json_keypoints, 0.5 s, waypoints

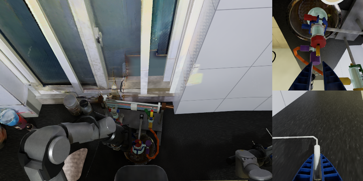R 287 -757 55, 28 -83 -48, -94 -34 3, 12. L 317 -5 232, 5 -50 -87, 100 8 1, 19. Camera 45 -24 1316, 45 1 -89, -1 -100 -2
{"right": {"points": [252.4, -657.6, 112.7, 301.5, -752.0, 54.8, 271.6, -762.8, 55.9]}, "left": {"points": [311.1, 55.0, 335.5, 336.4, -3.2, 231.8, 297.8, -6.1, 231.3]}}

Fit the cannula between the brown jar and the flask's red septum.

{"right": {"points": [253.5, -658.3, 114.0, 297.0, -754.9, 56.9, 278.2, -761.7, 57.6]}, "left": {"points": [339.1, 98.8, 375.3, 388.6, 45.7, 277.8, 354.5, 25.5, 279.5]}}
